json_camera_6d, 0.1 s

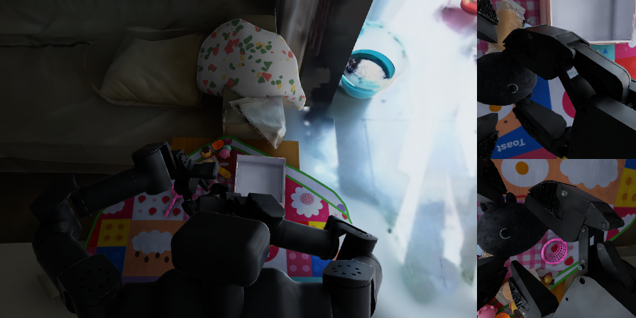R -94 154 1232, -50 8 86, 5 -99 12, 62. L -111 151 1229, 37 60 71, -17 79 -58, 82. Camera 1307, 1 -44 -90
{"right": {"position": [-0.094, 0.154, 1.232], "rotation": [-0.864, -0.100, -0.493, 0.048, -0.992, 0.118], "gripper": 0.062}, "left": {"position": [-0.111, 0.151, 1.229], "rotation": [0.912, -0.095, -0.399, -0.172, 0.794, -0.583], "gripper": 0.082}}

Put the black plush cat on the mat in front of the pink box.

{"right": {"position": [-0.077, 0.161, 1.234], "rotation": [-0.852, -0.115, -0.511, 0.046, -0.988, 0.147], "gripper": 0.021}, "left": {"position": [-0.123, 0.135, 1.211], "rotation": [0.914, -0.097, -0.394, -0.169, 0.792, -0.586], "gripper": 0.082}}
